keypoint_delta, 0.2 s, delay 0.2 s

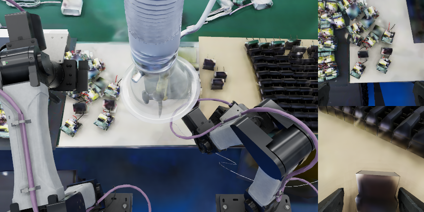R 250 890 364, 63 47 62, 69 3 -73, 60. L -227 615 356, 0 89 45, 100 0 -1, 90. Camera 909, 0 91 41, 100 0 0

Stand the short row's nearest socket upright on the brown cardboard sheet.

R503503499510497498511491487 L500500500
